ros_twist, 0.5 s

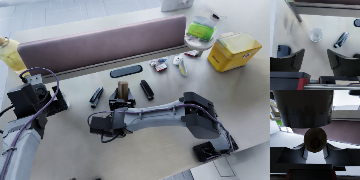R 319 32 179, 89 -30 -34, 32 95 1, 47. L 352 337 164, 78 6 -63, 7 -100 0, 86. Camera -24 80 747, 50 -15 -85, -29 -96 0

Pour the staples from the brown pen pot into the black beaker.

right_twist: {linear: {x: 0.032, y: -0.012, z: -0.010}, angular: {x: 0.21, y: 0.33, z: -0.06}}
right_gripper: {position: 0.040}
left_twist: {linear: {x: 0.000, y: 0.000, z: 0.000}, angular: {x: 0.00, y: 0.00, z: 0.00}}
left_gripper: {position: 0.087}
